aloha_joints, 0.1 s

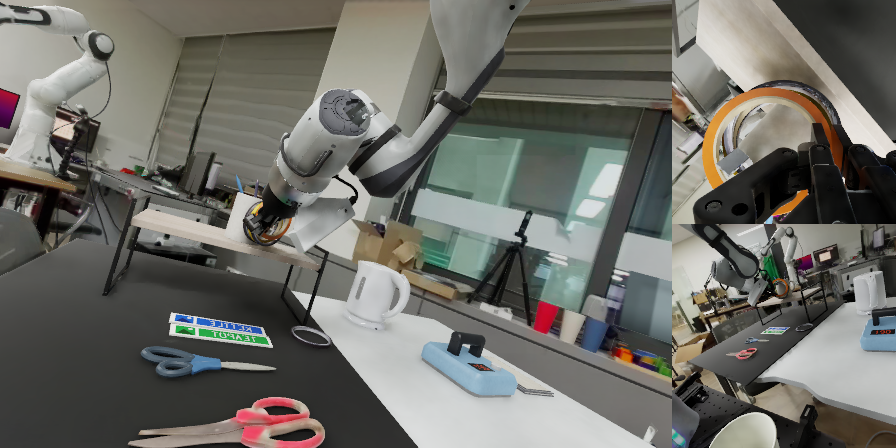R joints 34 30 -19 -107 -121 165 95, 713 206 209, 83 -8 -55, -34 72 -61, 11. Camera 50 397 264, 88 -47 0, -44 -84 30
[0.593, 0.522, -0.326, -1.871, -2.110, 2.877, 1.666, 0.12]

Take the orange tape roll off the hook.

[0.614, 0.391, -0.340, -2.032, -2.159, 2.841, 1.681, 0.00]
